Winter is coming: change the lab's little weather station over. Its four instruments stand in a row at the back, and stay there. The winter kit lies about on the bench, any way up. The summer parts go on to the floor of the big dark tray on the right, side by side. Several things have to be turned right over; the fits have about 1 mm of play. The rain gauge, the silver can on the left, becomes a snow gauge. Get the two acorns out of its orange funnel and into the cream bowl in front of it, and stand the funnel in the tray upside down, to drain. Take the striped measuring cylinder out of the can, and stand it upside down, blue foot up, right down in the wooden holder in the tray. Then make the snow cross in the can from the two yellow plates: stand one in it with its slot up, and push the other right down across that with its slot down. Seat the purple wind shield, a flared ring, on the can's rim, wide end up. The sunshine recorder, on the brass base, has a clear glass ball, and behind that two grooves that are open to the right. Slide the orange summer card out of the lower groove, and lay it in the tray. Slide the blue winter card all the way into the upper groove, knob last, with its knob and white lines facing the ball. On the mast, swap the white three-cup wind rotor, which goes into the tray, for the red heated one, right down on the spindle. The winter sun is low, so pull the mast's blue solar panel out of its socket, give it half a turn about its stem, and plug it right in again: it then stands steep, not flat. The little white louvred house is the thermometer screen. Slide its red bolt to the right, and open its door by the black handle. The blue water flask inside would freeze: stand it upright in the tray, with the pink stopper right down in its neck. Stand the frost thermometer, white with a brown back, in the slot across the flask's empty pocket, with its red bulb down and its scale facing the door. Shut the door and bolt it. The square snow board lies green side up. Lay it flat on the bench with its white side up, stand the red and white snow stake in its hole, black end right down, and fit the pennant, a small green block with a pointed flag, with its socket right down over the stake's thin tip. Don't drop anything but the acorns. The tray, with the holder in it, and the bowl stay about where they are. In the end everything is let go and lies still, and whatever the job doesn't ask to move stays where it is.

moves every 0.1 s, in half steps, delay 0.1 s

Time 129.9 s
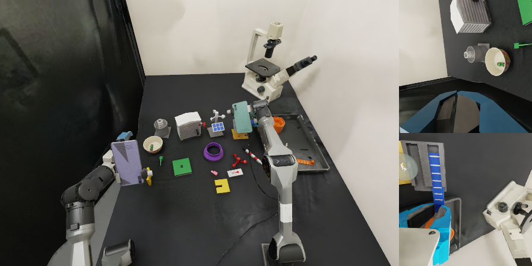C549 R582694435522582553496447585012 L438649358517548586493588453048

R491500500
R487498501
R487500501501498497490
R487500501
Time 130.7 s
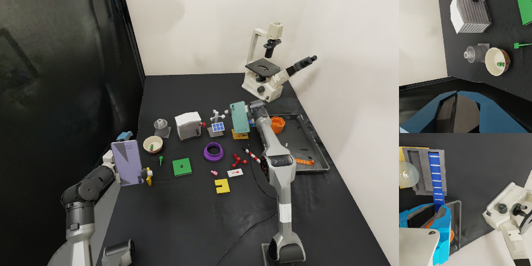C549 R579694435522582553496447585012 L438649358517548586493588453048

hold
hold
R498500501499498498519
R498500501499498498519
R496492493499498498514
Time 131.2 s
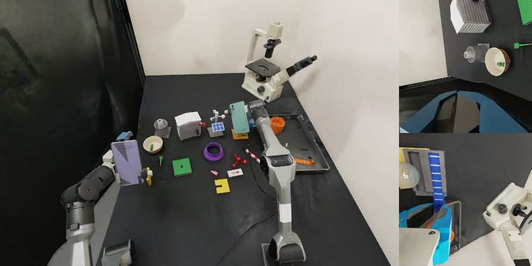C549 R579694435522582553496447585022 L438649358517548586493588453048

R493484488
R489474481
R488464475
R489462472
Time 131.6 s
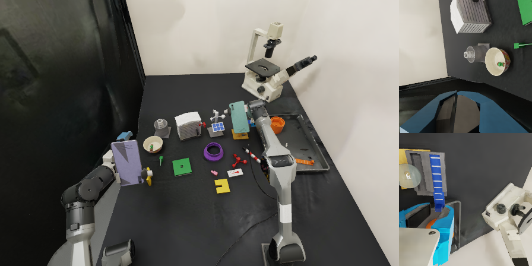C549 R578692434522582553495447584030 L438649358517548586493588453048

R491466471
R496480477
R498492485
R501500490
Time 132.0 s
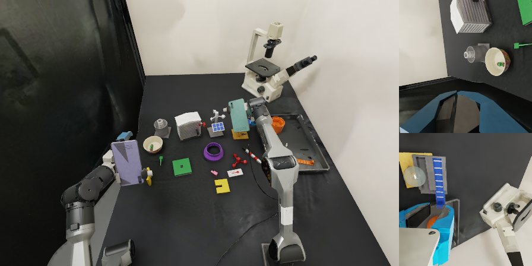C549 R576686432521582554495446584030 L438649358517548586493588453048

R502502492
R502500492
R501500493
R502500495
R502500495
R501500493
R502500495
R502500495
R502500495
R502500495
R502500495
R490488485498500505500
R479476475500500512500
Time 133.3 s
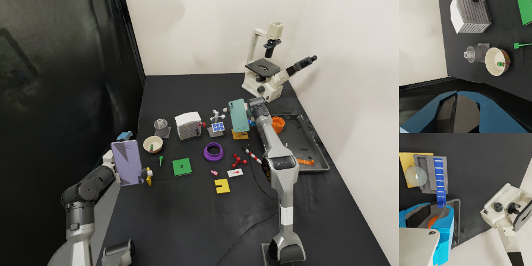C549 R576686431522582553495447584030 L438649358517548586493588453048

R461474471502502524500
R449476474506502536500
R437482480506504544500
R435484490508506548500
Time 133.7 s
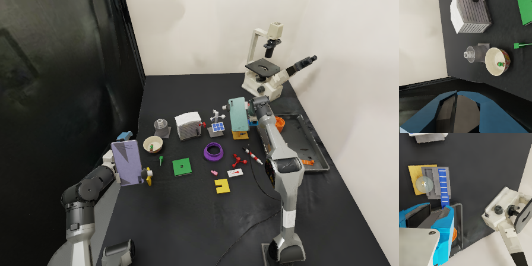C549 R569683426512583554502446584030 L438649358517548586493588453048

R435482495509508550500
R435480497510508551500
R436478499510512551500
R436474501510514551500
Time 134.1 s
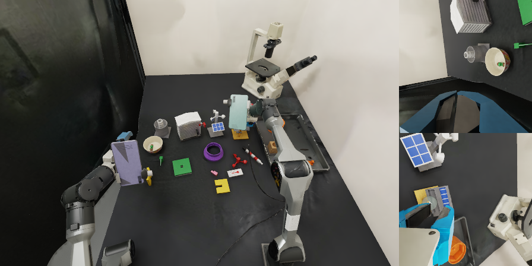C549 R560681425495582556517445582030 L438649358517548586493588453048

R439472502508516552500
R442470502508516551500
R445468503508518551500
R446466502506520552500
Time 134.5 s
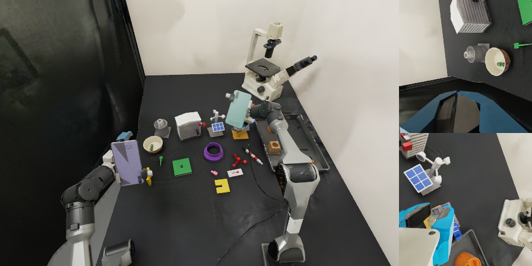C549 R548677424476576561541451577030 L438649358517548586493588453048

R446466502505522550500
R446466502505522550500
R449468503502524549500
R449468503502524549500
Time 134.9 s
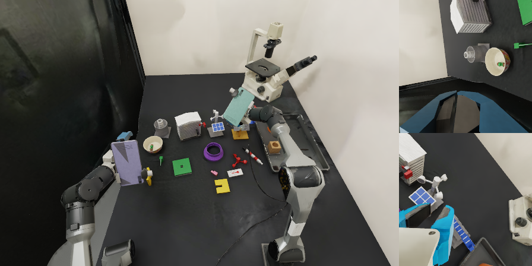C549 R540674424465567566561463570030 L438649358517548586493588453048

R452470504502524549500
R452472504500526550500
R457476505498526547500
R463480507498526542500
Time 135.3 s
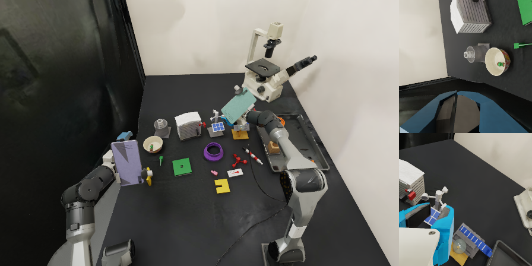C549 R533671424459558571577480561030 L438649358517548586493588453048

R476484506500518530500
R483490510499514523500
R486494512499512519500
R487498514498512517500
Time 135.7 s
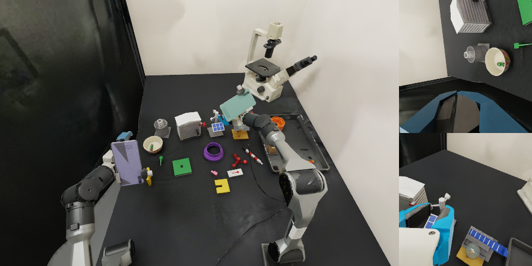C549 R529669425458552574585493553030 L438649358517548586493588453048

R487502510498508513500
R488510511497506511500
R489516513498504508500
R488518516498504508500
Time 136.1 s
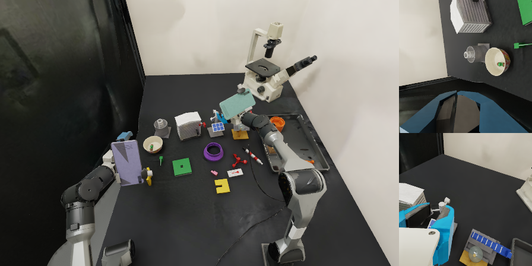C549 R527668426458550576587497550030 L438649358517548586493588453048

R492512514498504505500
R494506510
R495502507
R497500506
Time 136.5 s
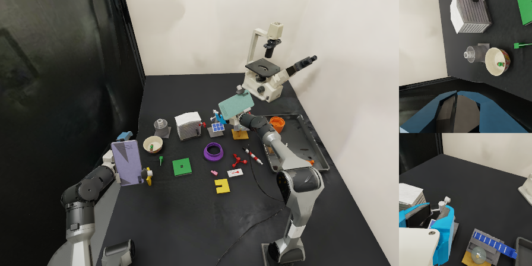C549 R526670427458550576587499549030 L438649358517548586493588453048

R499500507
R498500505
R498500505
R498500505
R498500505
R498500505
R498500505
R498500505
R498500505
R497500504
R497498504
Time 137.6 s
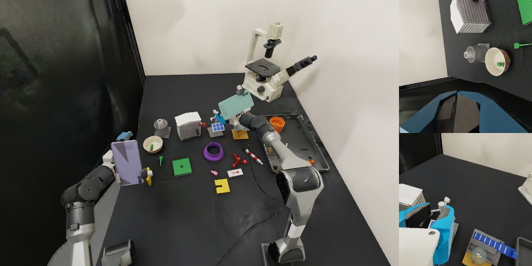C549 R526670428458550576588499548030 L438649358517548586493588453048

R497498504
hold
hold
hold
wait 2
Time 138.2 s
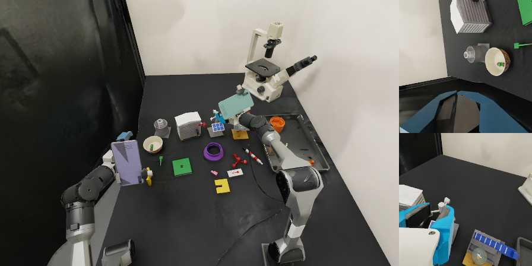C549 R526670428458549576588499548030 L438649358517548586493588453048

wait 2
R493508513
R488514523
R488516523
R488516520
R491512517
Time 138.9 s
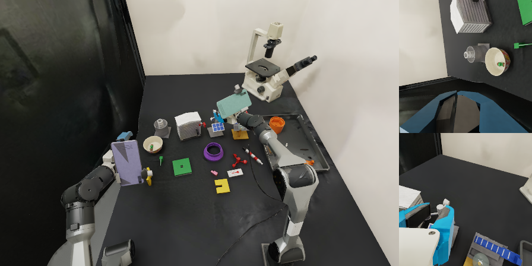C549 R524672431458549576588500548030 L438649358517548586493588453048

R493508516
R493508513
R493508513
R493508513
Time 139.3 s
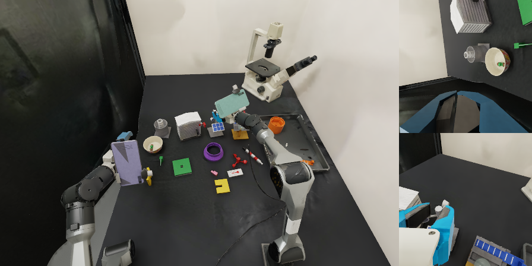C549 R523674434458549576588500548030 L438649358517548586493588453048

R495508512
R498504508
hold
hold
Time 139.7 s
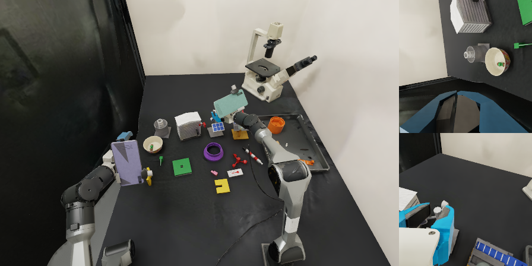C549 R522675436458550576588500548030 L438649358517548586493588453048

hold
hold
R502500499500500500492
R502498499500500500492
R502492499500500500485
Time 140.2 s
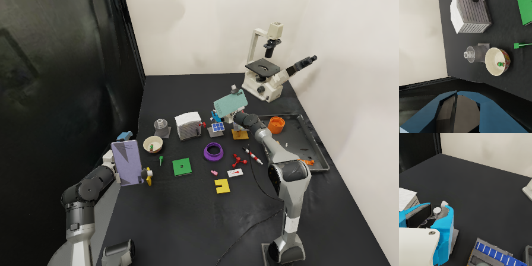C549 R522675436459549576588500548025 L438649358517548586493588453048

R502486499500500500486
R502478499500500500489
R501474497500498500490
R501468497501498502494
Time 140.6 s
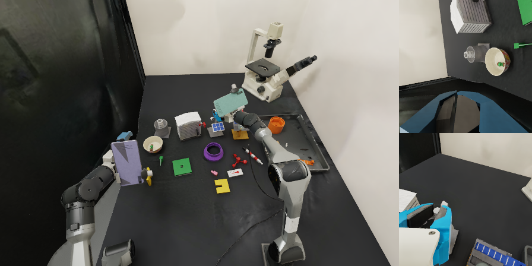C549 R522674436459550576588500548016 L438649358517548586493588453048

R498462497501498502494
R498460497501500502494
R500460496
R500468496
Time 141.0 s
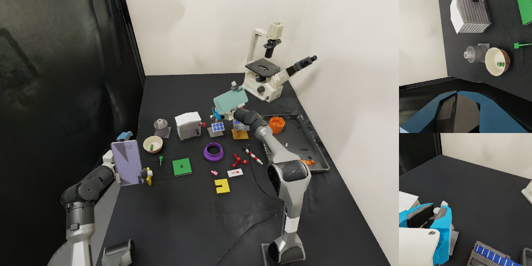C549 R521671436458550576588500548016 L438649358517548586493588453048

R502476495
R501482493
R499484494
R499484494
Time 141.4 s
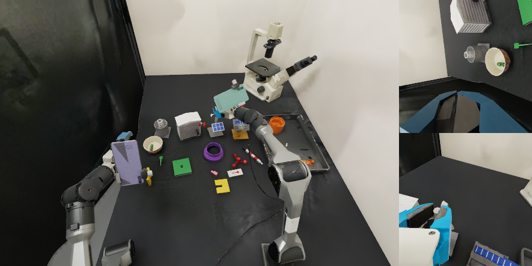C549 R522669437459550576588500547016 L438649358517548586493588453048

R499484494
R499484494
R499484494
R499484494
R499484494
R502484495
R502484495
R500486496
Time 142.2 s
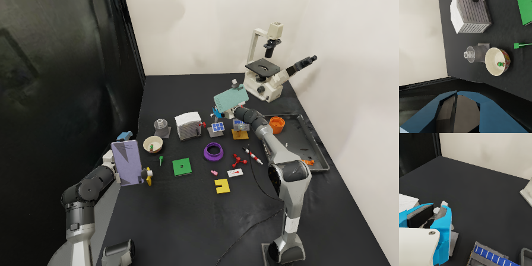C549 R522669436459550576588500547016 L438649358517548586493588453048

R500490496
R500490496
R500490496
R498490497
R498490497
R500490496
R500490496
R500492496
R498492497
R498492497
R511476496503500501490
R523462496505502502490
R550460500507510505490
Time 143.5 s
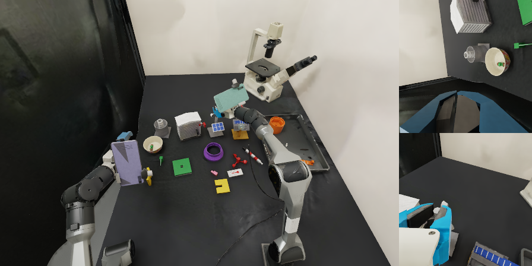C549 R522668436459549576588500548016 L438649358517548586493588453048

R578466505507518508490
R576480506504518507490
R584492506503522505490
R587498504503522505490
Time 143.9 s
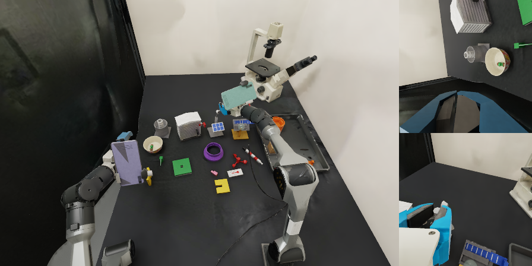C549 R531663437463546581591501541016 L438649358517548586493588453048

R596498504504526507490
R575496504505520504490
R577496503505520504490
R582498500504522503490
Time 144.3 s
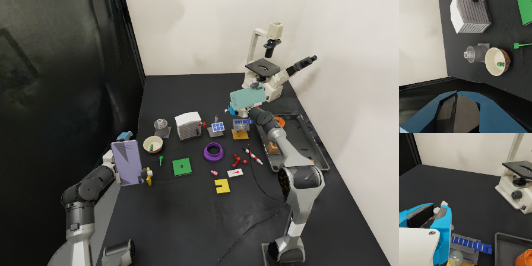C549 R543663438471544585595503531016 L438649358517548586493588453048

R596500500505526504490
R576498501504520503490
R578498500504520503490
R583498497504522503490
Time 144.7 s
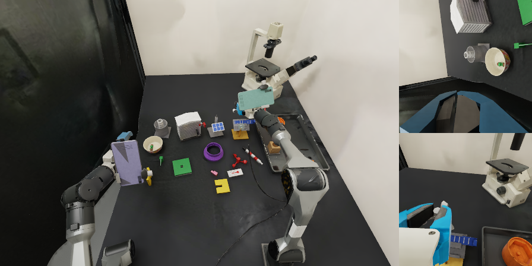C549 R555664438480542588598504520016 L438649358517548586493588453048

R596500495504526503490
R578500496503522501490
R579500495503522501490
R584500495504524503490
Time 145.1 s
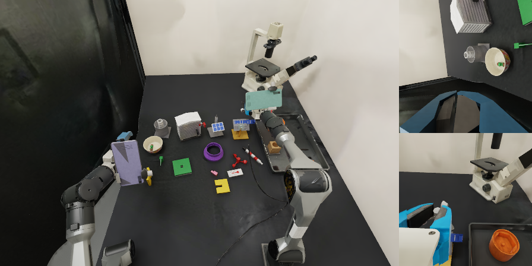C549 R567664438490541591600504509016 L438649358517548586493588453048

R596502492504526503490
R577502494502522503490
R578504493502522503490
R583506493502524503490
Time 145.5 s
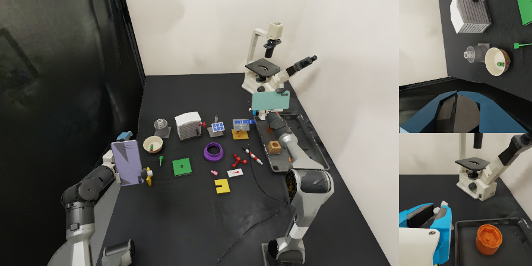C549 R578664438499540592600504499016 L438649358517548586493588453048

R595510491502528503490
R578512491501522502490
R580520492498524501490
R585528492496524500490
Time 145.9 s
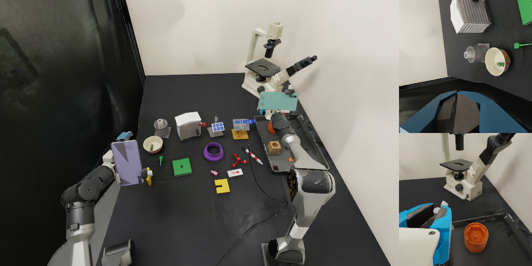C549 R590663438511537592599506486016 L438649358517548586493588453048

R595536491496528500490
R576530492497522502490
R577526494498522501490
R579528495497522499490
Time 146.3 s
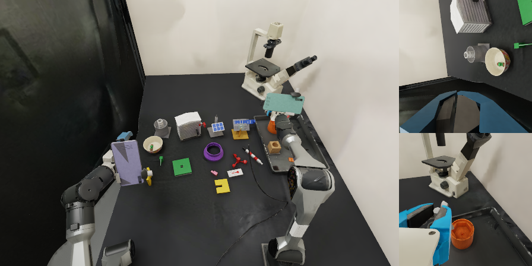C549 R602668437522539590596506474016 L438649358517548586493588453048

R590534494497526499490
R571528493498520501490
R572532490496520500490
R575538491496522500490
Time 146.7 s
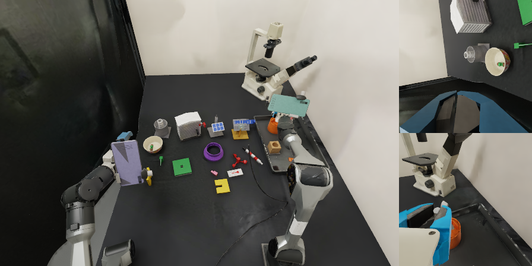C549 R613672436532539586593505463016 L438649358517548586493588453048

R585546489494526501490
R567538488494520501490
R567542486493520499490
R569546485493520499490
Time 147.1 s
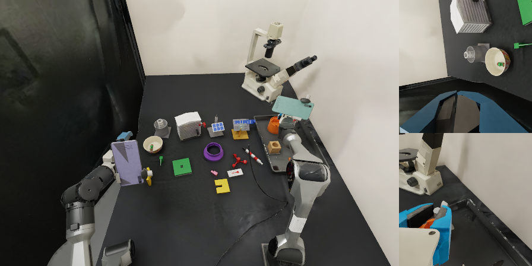C549 R623678435541542581588505453016 L438649358517548586493588453048

R577556482493522499490
R559546483493518499490
R558550481494518501490
R558554481492518502490
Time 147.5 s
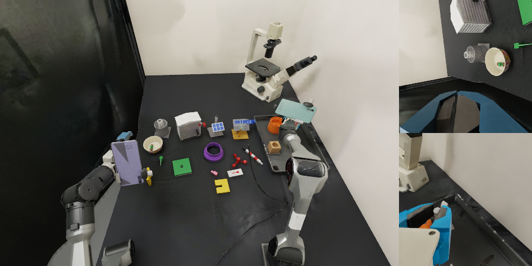C549 R632685433549544575583503444016 L438649358517548586493588453048

R565560480491520500490
R561568478489520501490
R550566479489516501490
R539558483492512502490
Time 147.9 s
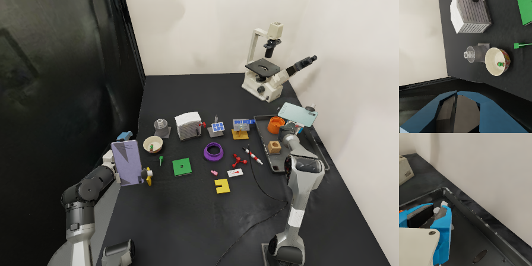C549 R640695431555548568577501436016 L438649358517548586493588453048

R527538487494508501490
R520530491497506499490
R517526493
R513528495
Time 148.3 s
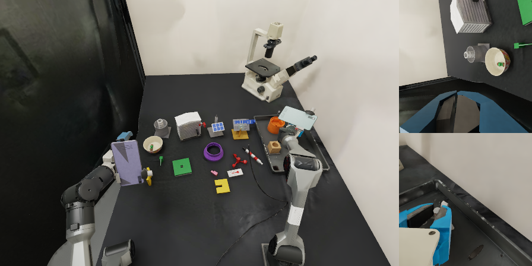C549 R643701430557550565575499434016 L438649358517548586493588453048

R510528494
R509530491
R509530488
R509530488
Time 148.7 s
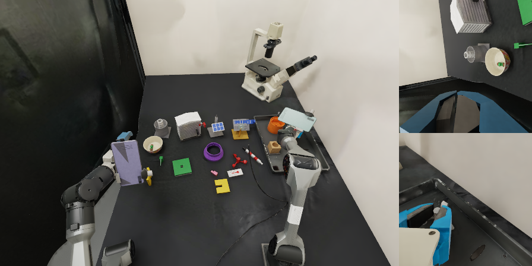C549 R643703430558549565575500433016 L438649358517548586493588453048

R510530490
R510530490
R509524488
R509520488
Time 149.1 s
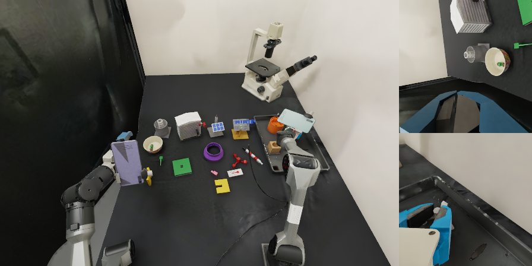C549 R643705430558549565575500433016 L438649358517548586493588453048

R509516488
R509514488
R509514488
R509514488
R509514488
R509514488
R509514488
R509512491
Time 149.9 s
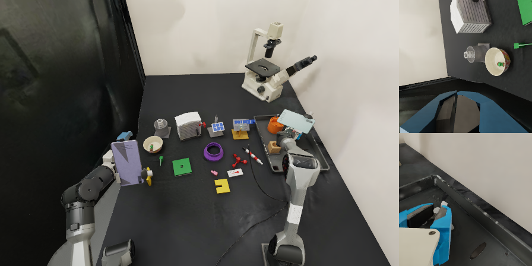C549 R643706430558549565575500433016 L438649358517548586493588453048

R509512491
R509510491
R509510491
R509510491
R509510491
R509510491
R509510491
R509510491
R509510491
R508508493
R504506495
R503504496
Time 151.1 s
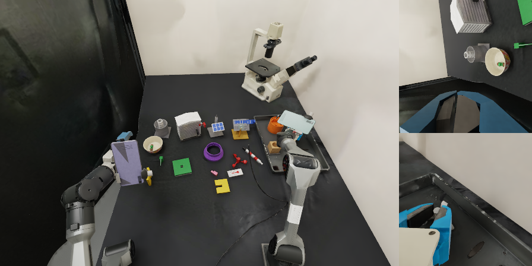C549 R644707429558550564574499433016 L438649358517548586493588453048

R501504497
R501504497
R501504497
R499504498
R501504497
R501504497
R501504497
R501504497
R502504499
R499504498498500501517
R500504500498500501517
R492498493499500503512
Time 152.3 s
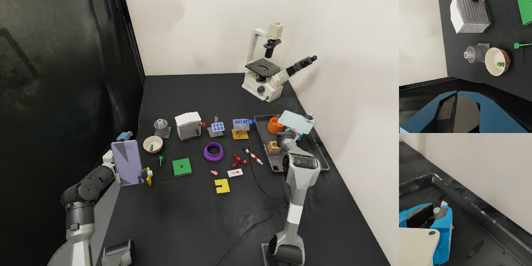C549 R644707429559550564574499433025 L438649358517548586493588453048

R483492489
R475484484
R474474487
R475474489
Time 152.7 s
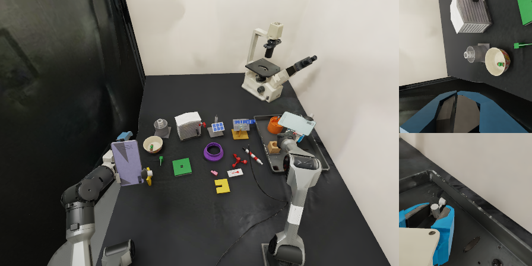C549 R644708426559551563574498433032 L438649358517548586493588453048

R476476497
R477476499
R477476499
R477474496
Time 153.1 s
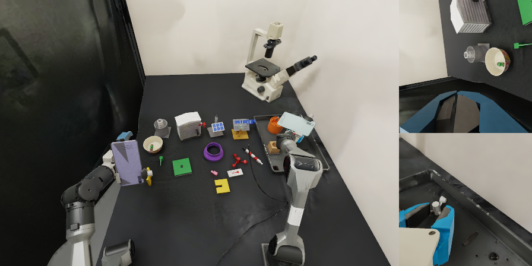C549 R642707424559551562574497433032 L438649358517548586493588453048

R477474496
R479476500
R483480503
R487484505
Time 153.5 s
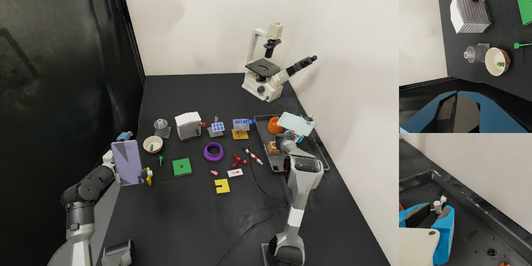C549 R641705422559551563574497433032 L438649358517548586493588453048

R487486505
R488486507
R488484507
R488484507
R488484507
R488484507
R488484507
R488484507
R488484507
R488484507
R490486506
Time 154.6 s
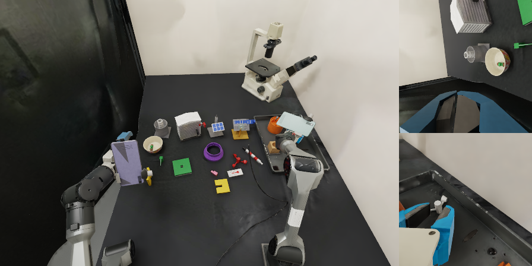C549 R640704422559551563574498433032 L438649358517548586493588453048

R493492504
R497496502
hold
hold
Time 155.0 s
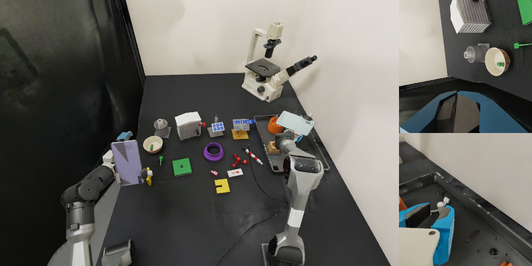C549 R639703423558551563574499433032 L438649358517548586493588453048

R483486494502496499500
R467472486503492501500
R438452487505482502500
R413438491508472502500
R401446498508466502540
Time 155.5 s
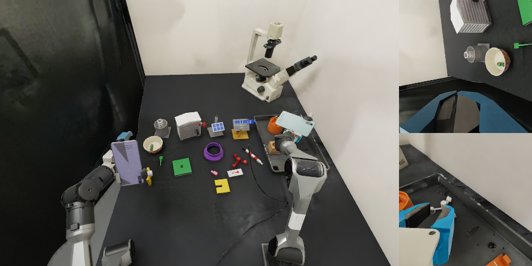C549 R636700420557550565575500434032 L438649358517548586493588453048

R398458502506464503540
R402470500505466504540
R427484500502476503525
R426488495500476504511
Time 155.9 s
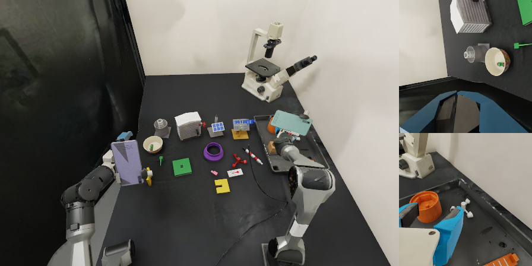C549 R619690419542547577586505450083 L438649358517548586493588453048

R422490491498474505500
R409490489498470505500
R427494492498476505500
R423496490496476505500
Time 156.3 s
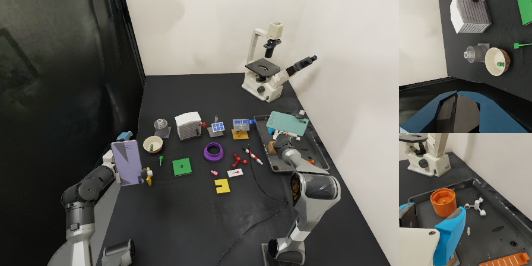C549 R609687417532547582591508459089 L438649358517548586493588453048

R419498486496474505500
R410500481494472506500
R427502488495478503500
R426504486492478502500
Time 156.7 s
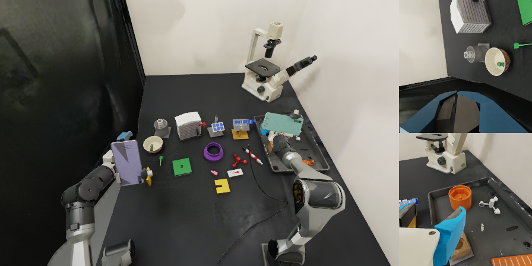C549 R595685415519549585596511473089 L438649358517548586493588453048

R421504485492476502500
R410504481492472502500
R430506484492478502500
R428506485491478500500
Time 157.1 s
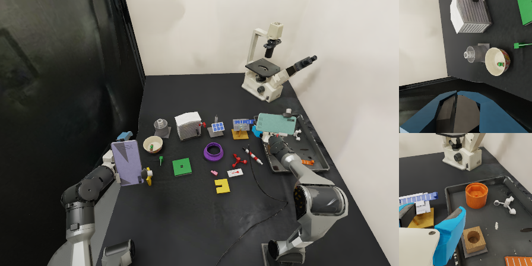C549 R584684413509551586598512483089 L438649358517548586493588453048

R422506484491476500500
R412504482488474500500
R427502488490478499500
R427498492492478498500
